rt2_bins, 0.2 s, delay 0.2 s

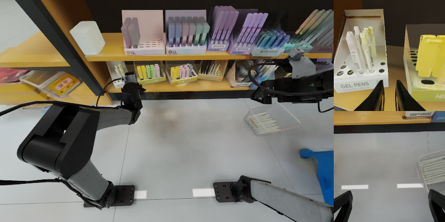R 281 -319 196, 50 -1 -86, 0 -100 1, 98. L 514 221 58, 95 29 -8, 29 -96 -1, 17. Camera 51 35 468, 55 -2 -84, -3 -100 0

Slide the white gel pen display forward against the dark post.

0 128 128 128 128 128 128 0 143 133 129 128 129 129 198
